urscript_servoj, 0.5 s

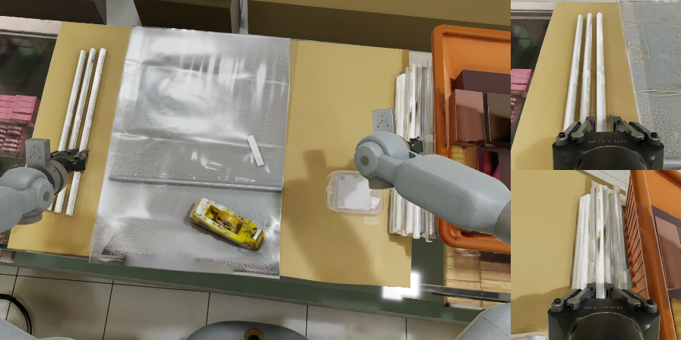R joints -142 -52 79 97 136 -24 65, 587 -332 62, 46 -43 -78, -1 -88 48, 13. L joints 111 33 -20 -103 -125 -6 -8, 511 461 14, 61 2 -79, 2 -100 0, 24. Camera 103 -9 1155, 33 3 -94, 10 -100 0
servoj([-2.4864, -0.9049, 1.3810, 1.6872, 2.3676, -0.4190, 1.1380]) # right
rq_move(222) # right
servoj([1.9398, 0.5697, -0.3558, -1.7926, -2.1781, -0.0984, -0.1406]) # left
rq_move(196) # left

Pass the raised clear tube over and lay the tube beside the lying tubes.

servoj([-2.4791, -0.9088, 1.3849, 1.6916, 2.3793, -0.4224, 1.1477]) # right
rq_move(255) # right
servoj([1.8961, 0.5777, -0.3316, -1.8048, -2.1845, -0.0832, -0.1363]) # left
rq_move(195) # left
